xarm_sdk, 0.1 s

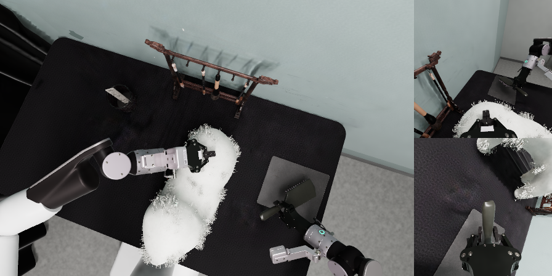R 486 -327 105, 18 58 -79, 71 49 52, 26. L 576 -47 280, 40 -78 -48, -89 -46 0, 0. Camera 570 -37 972, 6 2 -100, 35 -94 0
right.set_servo_cartesian([485.7, -327.3, 104.8, 147.0, -18.8, 136.3])
right.set_gripper_position(324)
left.set_servo_cartesian([576.4, -46.5, 280.4, -179.7, -61.4, -63.2])
left.set_gripper_position(0)

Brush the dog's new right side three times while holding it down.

right.set_servo_cartesian([475.6, -328.5, 131.9, 143.4, -26.2, 133.2])
right.set_gripper_position(0)
left.set_servo_cartesian([576.3, -43.3, 271.6, -180.0, -60.2, -62.6])
left.set_gripper_position(1)
